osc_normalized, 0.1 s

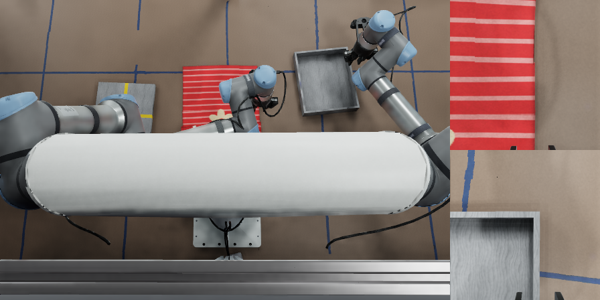R 595 -529 92, 0 0 -100, 10 -100 0, 36. L 404 -133 68, 0 -1 -100, 3 -100 1, 35. Camera -155 -6 1602, 25 1 -97, -1 -100 -1

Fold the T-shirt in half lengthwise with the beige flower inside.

[0.000, 0.000, 0.000, 0.000, 0.000, 0.000, 0.19, 0.000, 0.001, -0.022, 0.000, 0.000, 0.000, 0.19]
